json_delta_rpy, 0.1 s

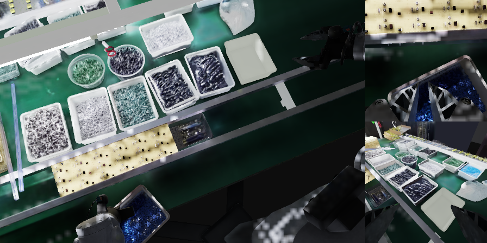R 361 -392 314, 76 33 -57, 40 -91 1, 78. L 362 338 110, 33 -12 -93, -35 -94 -1, 13. Camera 167 222 1058, 29 -23 -93, -63 -78 0

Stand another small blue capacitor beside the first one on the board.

{"left": {"position": {"x": -12.2, "y": -2.2, "z": -4.3}, "grip": 0.17}}
